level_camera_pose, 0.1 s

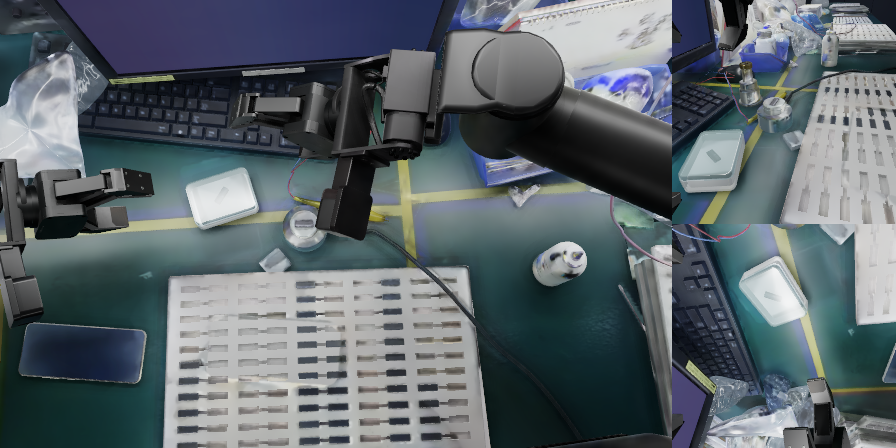R -84 687 280, -73 67 14, -67 -74 6, 99. L -228 719 207, 82 53 20, -52 85 -13, 99. Camera 848, 0 97 24, 100 0 0
R479672320427567514433426506099 L443680302582553520448585487099

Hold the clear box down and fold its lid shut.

done
